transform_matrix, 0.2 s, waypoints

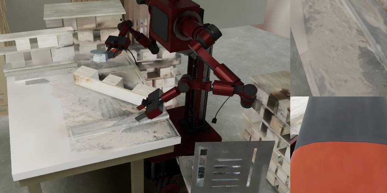R 360 -179 219, 69 59 -42, 62 -78 -9, 59. L 430 485 191, 65 -42 -63, -47 -88 10, 77. Camera 1002 1906 1270, -33 -78 -54, -92 39 0
right matrix: 0.386 0.617 0.685 0.360 0.197 -0.781 0.592 -0.179 0.901 -0.093 -0.423 0.219; gripper: 0.059
left matrix: 0.601 -0.468 0.648 0.430 -0.230 -0.878 -0.420 0.485 0.766 0.103 -0.635 0.191; gripper: 0.077

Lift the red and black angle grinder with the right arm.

right matrix: 0.331 0.734 0.593 0.342 0.266 -0.675 0.688 -0.111 0.905 -0.070 -0.419 0.226; gripper: 0.019
left gripper: 0.075
